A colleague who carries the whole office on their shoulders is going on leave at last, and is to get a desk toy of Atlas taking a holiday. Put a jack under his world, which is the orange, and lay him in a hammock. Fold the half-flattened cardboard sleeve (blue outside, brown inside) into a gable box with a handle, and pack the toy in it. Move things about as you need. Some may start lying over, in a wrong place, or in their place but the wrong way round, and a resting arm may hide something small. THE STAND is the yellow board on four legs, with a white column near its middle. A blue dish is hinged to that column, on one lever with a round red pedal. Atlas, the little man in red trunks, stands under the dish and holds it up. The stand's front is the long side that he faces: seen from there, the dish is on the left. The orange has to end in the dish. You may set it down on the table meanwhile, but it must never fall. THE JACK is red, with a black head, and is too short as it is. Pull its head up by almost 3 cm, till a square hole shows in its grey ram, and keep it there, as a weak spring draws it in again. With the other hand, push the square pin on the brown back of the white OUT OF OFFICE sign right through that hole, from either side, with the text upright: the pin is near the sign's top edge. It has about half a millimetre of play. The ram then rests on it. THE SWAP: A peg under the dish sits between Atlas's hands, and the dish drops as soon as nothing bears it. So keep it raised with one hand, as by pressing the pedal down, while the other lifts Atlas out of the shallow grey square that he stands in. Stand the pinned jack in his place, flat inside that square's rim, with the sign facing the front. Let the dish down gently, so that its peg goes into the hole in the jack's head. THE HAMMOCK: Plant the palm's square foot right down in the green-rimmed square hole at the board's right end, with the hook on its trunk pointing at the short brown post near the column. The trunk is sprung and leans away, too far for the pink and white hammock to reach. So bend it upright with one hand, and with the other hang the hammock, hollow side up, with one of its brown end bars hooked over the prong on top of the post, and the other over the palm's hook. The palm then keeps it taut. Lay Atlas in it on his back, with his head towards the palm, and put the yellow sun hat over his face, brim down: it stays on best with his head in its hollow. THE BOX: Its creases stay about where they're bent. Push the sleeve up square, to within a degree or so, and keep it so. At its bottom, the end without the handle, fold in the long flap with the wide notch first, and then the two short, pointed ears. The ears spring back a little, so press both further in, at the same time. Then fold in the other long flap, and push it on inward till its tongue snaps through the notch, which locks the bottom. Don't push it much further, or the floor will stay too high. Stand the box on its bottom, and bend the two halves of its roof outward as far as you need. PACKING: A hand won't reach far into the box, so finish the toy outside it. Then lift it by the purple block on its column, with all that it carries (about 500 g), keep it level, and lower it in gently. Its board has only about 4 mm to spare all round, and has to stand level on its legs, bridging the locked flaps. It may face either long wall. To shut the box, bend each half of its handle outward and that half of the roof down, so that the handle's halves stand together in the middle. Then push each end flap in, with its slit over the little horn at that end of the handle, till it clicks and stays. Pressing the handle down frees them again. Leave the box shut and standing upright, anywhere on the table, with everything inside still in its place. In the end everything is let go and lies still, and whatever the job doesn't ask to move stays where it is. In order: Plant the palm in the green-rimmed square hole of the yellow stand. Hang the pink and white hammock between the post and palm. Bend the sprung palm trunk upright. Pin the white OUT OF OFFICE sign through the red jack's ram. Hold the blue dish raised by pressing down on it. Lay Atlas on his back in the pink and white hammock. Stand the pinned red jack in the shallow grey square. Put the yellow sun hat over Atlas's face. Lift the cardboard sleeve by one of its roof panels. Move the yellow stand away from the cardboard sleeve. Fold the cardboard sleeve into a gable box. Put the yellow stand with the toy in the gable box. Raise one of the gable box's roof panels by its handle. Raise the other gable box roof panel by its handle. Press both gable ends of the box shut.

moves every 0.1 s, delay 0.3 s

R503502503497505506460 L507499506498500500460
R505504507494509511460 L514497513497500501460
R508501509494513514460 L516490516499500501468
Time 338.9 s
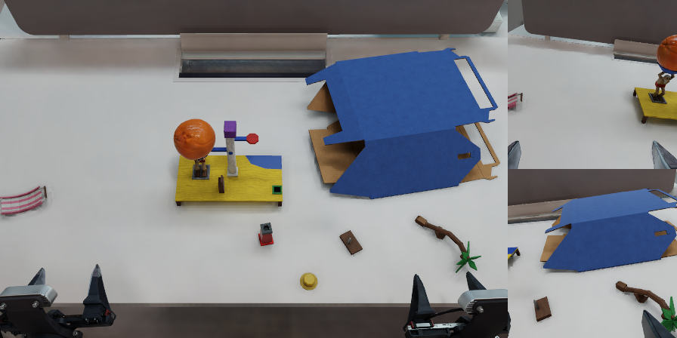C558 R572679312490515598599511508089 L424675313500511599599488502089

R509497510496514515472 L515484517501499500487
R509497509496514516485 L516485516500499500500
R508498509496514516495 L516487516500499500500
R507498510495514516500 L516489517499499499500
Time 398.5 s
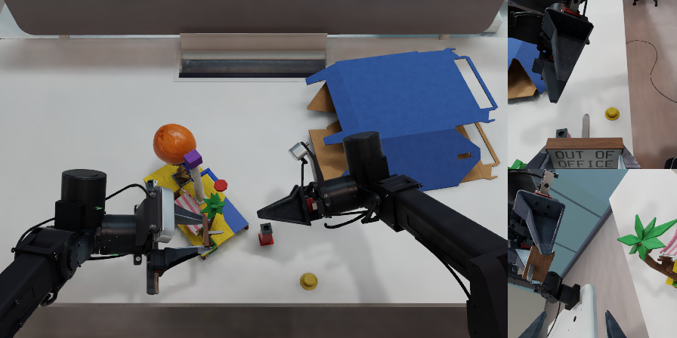C558 R499672335403516480502583556040 L480663322594531514511513401043

R507511500516491496500 L491501494498496499490
R506510502516491496500 L491500495498496499490
R506510502515492496500 L491499496499497500490
R506509502515492495500 L492499496499497500490
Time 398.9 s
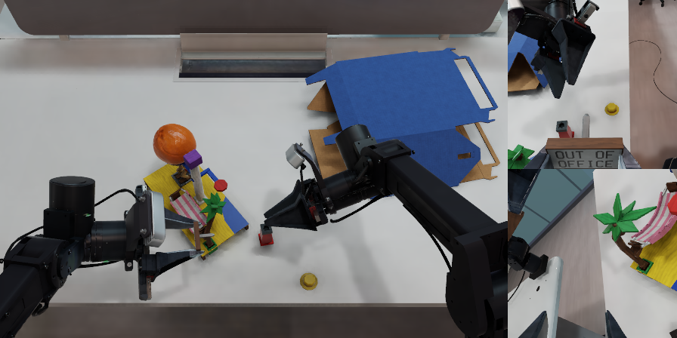C558 R502679337408531475502567574040 L477664320593532518515511402043

R506509503515492495500 L492501495498497499490
R506509503515492496500 L491501495498497499490
R506510503514492496500 L491500495499497499490
R505510503514492496500 L492499493499497499490
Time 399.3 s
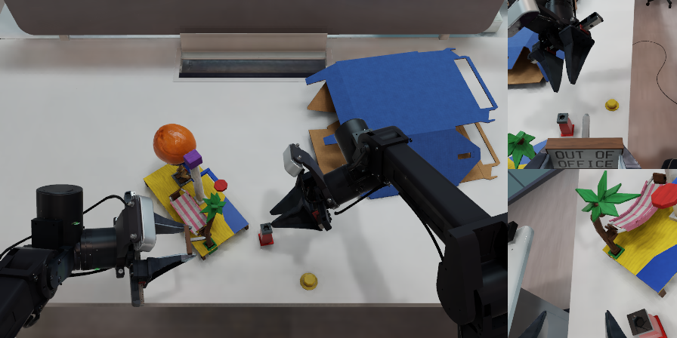C558 R505684340415545475499547588040 L474664319592532522520509402043

R505510503515492495500 L492500493498498499490
R505510504515492495500 L492500494497498499490
R504509504516492496500 L492500494498498499490
R503507502514492497500 L493500493499498499490
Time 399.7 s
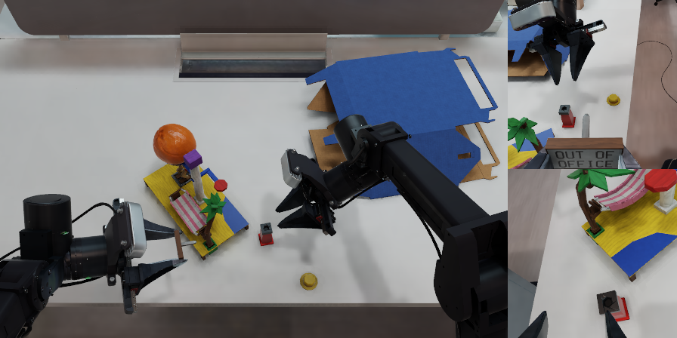C558 R508689343422558478494527596040 L470664317591532526524508403043

R500502500509494499500 L496499495
R496500497505496501500 L497499496499499499490
R494500495503497501500 L498499496
R493501495502497501500 L498499496
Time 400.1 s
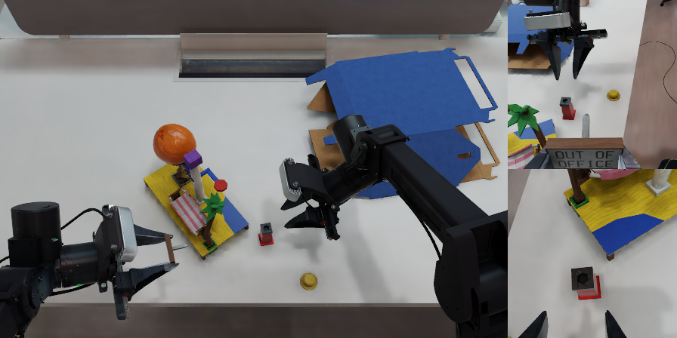C558 R511695346429569485486506599040 L467664316590533529528506404043

R493500495502497502500 L498500497
R493501495501498502500 L497500496499500498490
R494501495501498502500 L497499496
R494497495500498502500 L499499497
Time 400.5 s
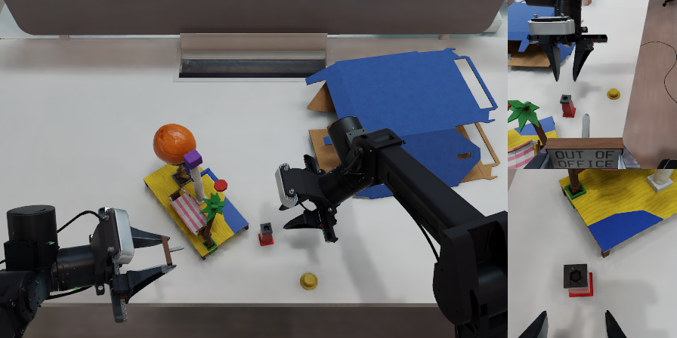C558 R510697347431572488483501599040 L466664315590533530529505405043

R496494495499498503500 L500499498
R496493494498499503500 L501498498
R496493494498499503500 L501498498
R496494494498499503500 L501499498
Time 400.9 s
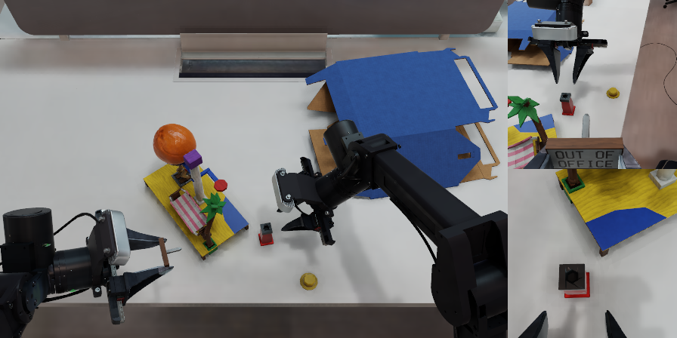C558 R509699347432573489482498598040 L465665315590532530530504405043

R496494494498499503500 L501499498
R496493494497499503500 L501499498
R496493493497499503500 L501498498
R496493493497499503500 L501498498
R496494493497499503500 L500498499
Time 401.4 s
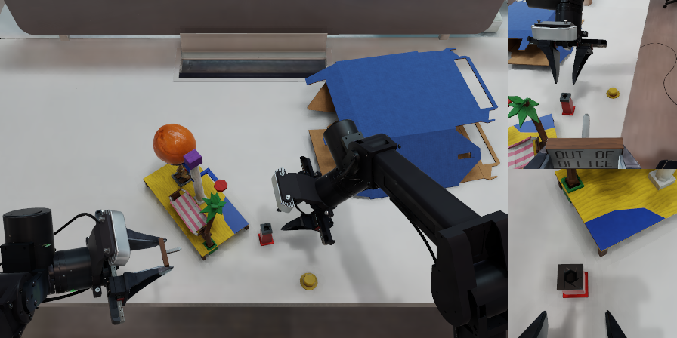C558 R509699347432573489482498598040 L465665315590532530530504405043

R496494493497499503500 L500499499
R496494493497499503500
R496494493497499503500
R497494493497499503500
R497494494498499503500
R497495496498499503500
R497496496498499503500
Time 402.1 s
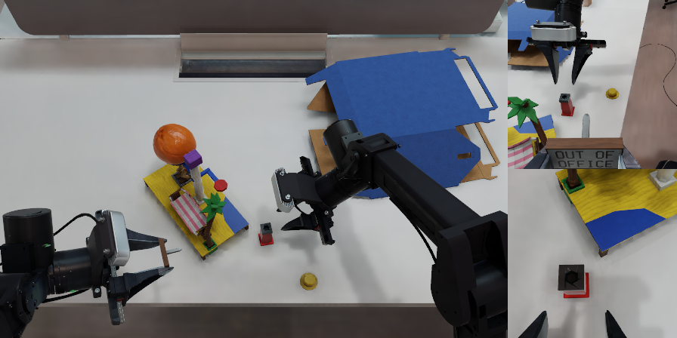C558 R509699347432573489482498598040 L465664314590532530530505405043

R497497496
R498497497
R498497497
R498497497
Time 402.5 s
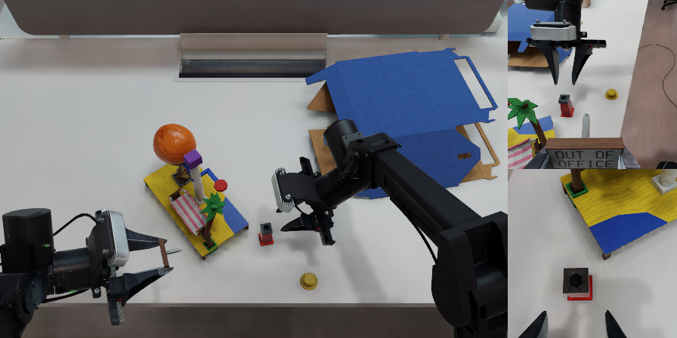C558 R509698346432572488481499598040 L465664314590531529529505405043

R498498497
R498497497
R498498498
R499499498
R499498499
R499498499
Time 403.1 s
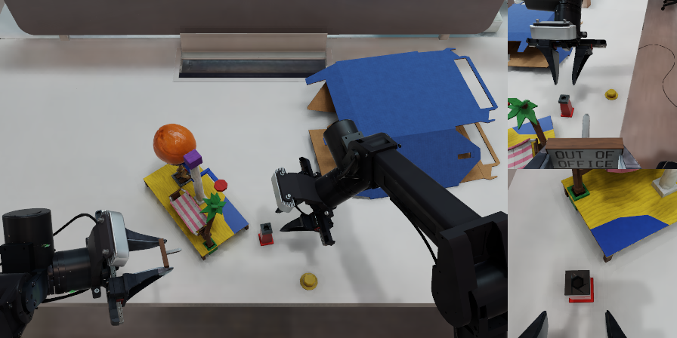C558 R508698346431571487481499598040 L465664314590531529529504405044

R499499498
R499499499
R499499499
R499499498
R499499498
R499499499
R491506497
R483512496500499501500
R480515496
R483516497
R491512499
R495509500
R498506500
